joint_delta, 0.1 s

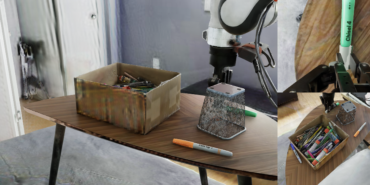R joints -6 -2 -5 -135 1 133 -11, 491 -90 23, 0 0 -100, -2 100 0, 17. Camera 179 780 381, 53 -78 -35, -83 -56 0

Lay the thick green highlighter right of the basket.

R496501496502497499506483
